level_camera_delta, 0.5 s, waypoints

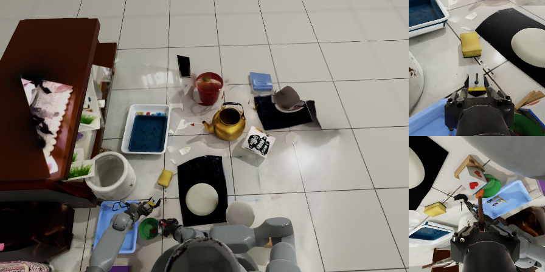R -227 1316 227, -63 67 40, -63 -13 -77, 12. L -323 1495 355, 27 82 50, 88 0 -47, 43. Camera 1542, 0 88 48, 100 0 0

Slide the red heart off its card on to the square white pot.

R499500500500500500488 L501513500499501501513
